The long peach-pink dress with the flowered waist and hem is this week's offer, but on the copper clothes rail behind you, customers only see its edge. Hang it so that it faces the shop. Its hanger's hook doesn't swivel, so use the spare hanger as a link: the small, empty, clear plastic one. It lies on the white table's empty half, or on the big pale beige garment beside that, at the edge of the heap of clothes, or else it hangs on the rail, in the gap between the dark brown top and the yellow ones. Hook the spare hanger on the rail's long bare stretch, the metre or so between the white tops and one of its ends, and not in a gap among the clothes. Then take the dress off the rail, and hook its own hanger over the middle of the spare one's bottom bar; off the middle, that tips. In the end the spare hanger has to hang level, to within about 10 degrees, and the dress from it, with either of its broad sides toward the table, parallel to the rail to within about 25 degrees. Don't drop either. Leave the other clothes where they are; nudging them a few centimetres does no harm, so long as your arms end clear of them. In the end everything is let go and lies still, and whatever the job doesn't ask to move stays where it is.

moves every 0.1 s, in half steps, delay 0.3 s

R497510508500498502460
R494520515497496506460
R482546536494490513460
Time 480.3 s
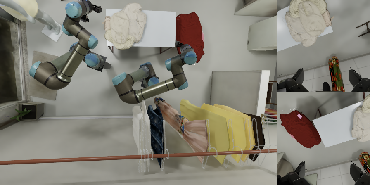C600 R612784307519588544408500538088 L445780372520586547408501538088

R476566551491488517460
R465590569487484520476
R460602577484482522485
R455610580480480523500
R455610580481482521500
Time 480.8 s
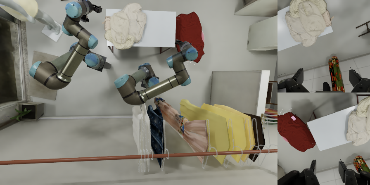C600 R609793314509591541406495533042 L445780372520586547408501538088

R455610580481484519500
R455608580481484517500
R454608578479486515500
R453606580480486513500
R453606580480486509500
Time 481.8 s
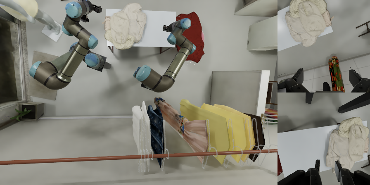C600 R589841350478597510404477514032 L445780372520586547408501538088

R454610576486490498500
R456608578488490498500
R454612576491490495500
R456612576491490495500
R456612576493492491500
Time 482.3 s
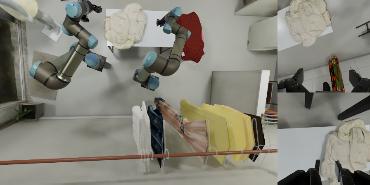C600 R579866367476597497403477509032 L445780372520586547408501538088

R456612578495492491500
R454612576498492490500
R456612576497492491500
R456612576500494490500
R456612576502494488500
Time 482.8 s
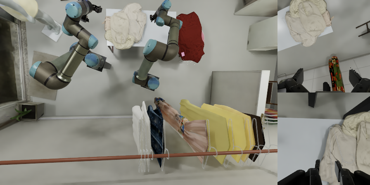C600 R569891384482598490402483503032 L445780372520586547408501538088

R454612574506496489500
R456612574506496489500
R456614574508498489500
R456614576510498487500
R459602567512498490500
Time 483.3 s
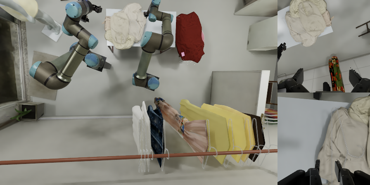C600 R560916401491599491400491499032 L445780372520586547408501538088

R465588559511498492500
R476560539507500495500
R482542526505500497500
R491518509
R495510505
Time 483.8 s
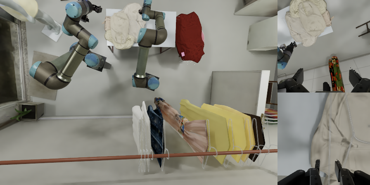C600 R551939416499600499400499497032 L445780372520586547408501538088

hold
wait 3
R498508500
R498512500
R496528501
R496540501
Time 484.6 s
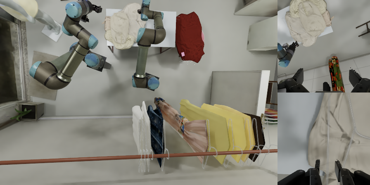C600 R550942418500600500400500497032 L445780372520586547408501538088

R494550501
R496548501500502500500
R496536501
R498524502
R498510502
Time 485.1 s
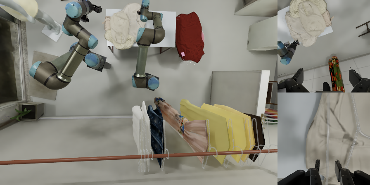C600 R549950419500600500400500497032 L445780372520586547408501538088

R500504502
hold
hold
hold
R498502500
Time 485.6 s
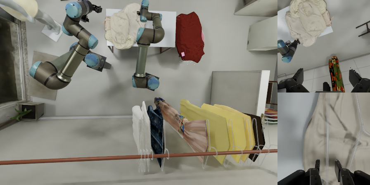C600 R549954419500600500400500498032 L445780372520586547408501538088

R498504500
R500506500
R500504500
R500504500
R500504500
R500504500
R500504502
R500504502
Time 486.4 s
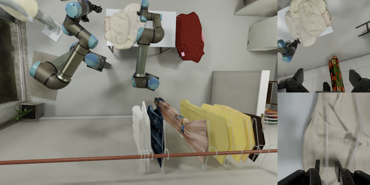C600 R549955419500600500400500498032 L445780372520586547408501538088

R500504500
R500504500
hold
R500506500
R500500500
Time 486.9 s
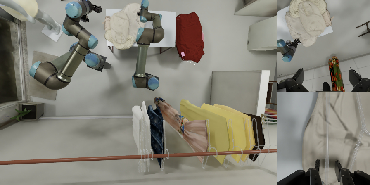C600 R549956419500600500400500498032 L445780372520586547408501538088

hold
R500498498
hold
R500496498
R500494498
R500494500500500500468
R500496500500500500468
R500496502500500500468
R500496502500500500484
R500496502500500500495
R500496502502500500495
R500498502500500500495
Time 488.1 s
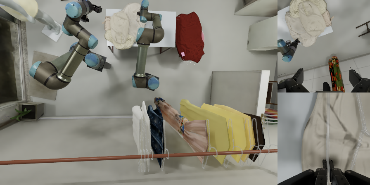C600 R549956418500600499400500498006 L445780372520586547408501538088

hold
hold
R500504498
R500504498
R500504498
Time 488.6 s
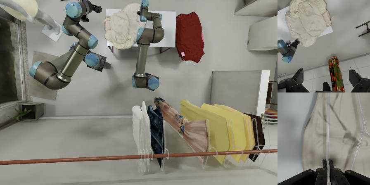C600 R549955419500600500400500498006 L445780372520586547408501538088

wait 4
R500490500
R500480500
R500450498
R500428500
R500416498
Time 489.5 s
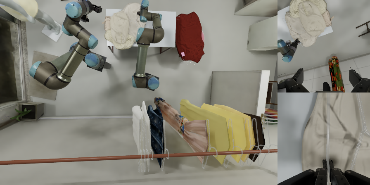C600 R549955419500600499400500498006 L445780372520586547408501538088

R500420498
R500440498
R500458500
R500480500
R500488500
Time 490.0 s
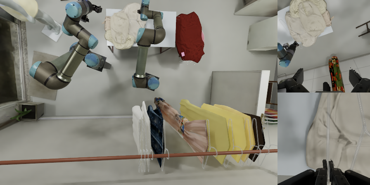C600 R548941418500600499400500498006 L445780372520586547408501538088

R500496500
R500496502
R500496502
hold
hold
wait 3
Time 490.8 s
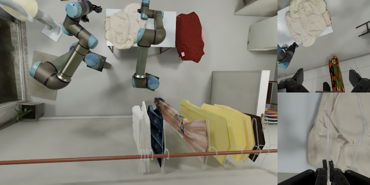C600 R548937418500600499400500498006 L445780372520586547408501538088

R507482495504496499495
R512464488509494495495
R527422470518486491495
R541394458524482486495
R551364447531478483495
R553360445533478481495
R552356441536478479495
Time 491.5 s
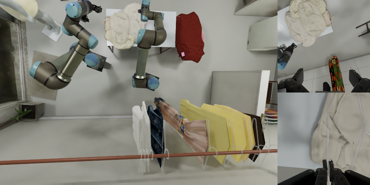C600 R551928415503600507400504492006 L445780372520586547408501538088

R552356441536480479495
R550356439538482478495
R550356437538484478495
R549358435538486476495
R549356435538488476495
